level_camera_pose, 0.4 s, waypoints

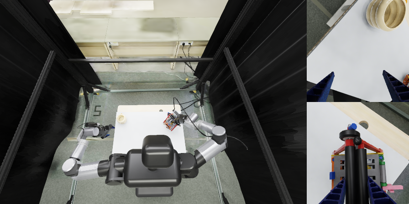R 229 1242 377, -37 86 36, 74 4 67, 36. L -407 1229 243, 27 93 24, 59 -36 72, 85. Camera 1440, 1 91 42, 100 -1 0
R557811344463586536574504567036 L398807311527593524559464572085

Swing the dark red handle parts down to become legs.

R554811342463586536574504567000
